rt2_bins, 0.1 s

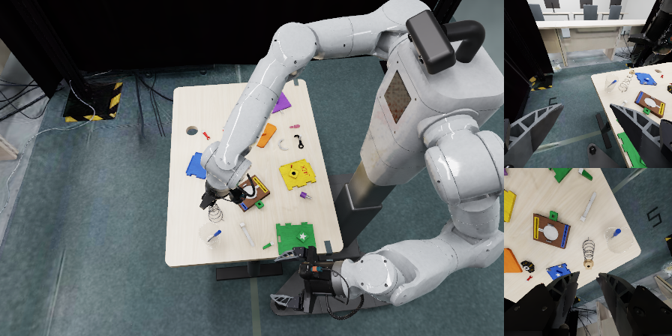R 511 43 197, 20 -16 -97, 63 78 0, 34. L 354 309 241, 78 -21 -59, -25 -97 1, 79. Camera 428 470 1071, -4 -50 -86, -100 9 0

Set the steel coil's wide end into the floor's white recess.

0 130 127 122 128 128 130 148 128 128 128 128 128 128 0
